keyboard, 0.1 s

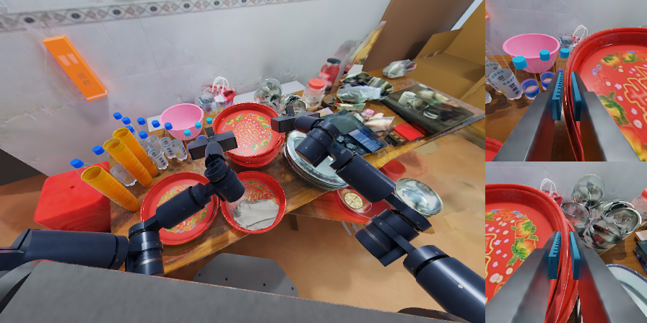R 167 458 596, -22 50 84, 96 -2 27, 10. L -127 479 513, -19 42 89, 96 -12 26, 9. Base. Head 7 53. Camera 715, 0 79 61, 100 0 0

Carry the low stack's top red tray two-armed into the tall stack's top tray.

R> d3 f1 w2 x10 L> d2 f1 w3 x9
